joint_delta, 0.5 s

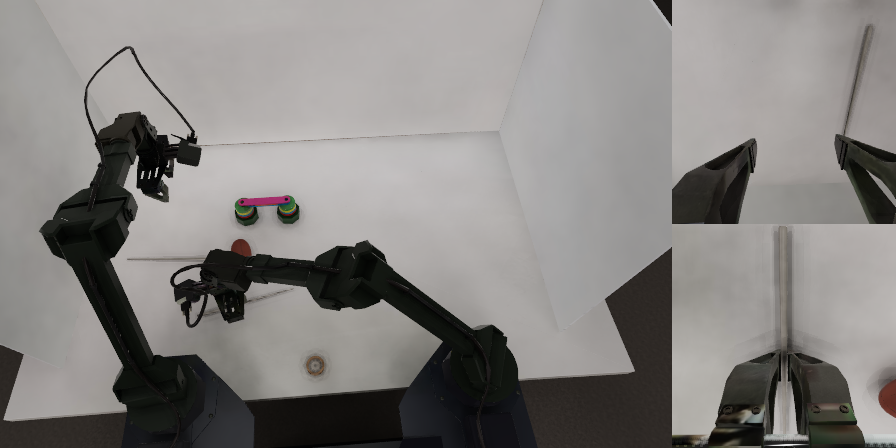R joints 65 52 -25 -1 64 -36, 223 200 12, 0 0 -100, 98 21 1, 5. L joints 7 28 -11 0 73 98, 476 352 159, -1 2 -100, -100 2 1, 66. Camera -146 -17 960, 51 -3 -86, -8 -100 -1

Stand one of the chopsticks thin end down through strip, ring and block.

R463450489561570441495 L500500500500500500502
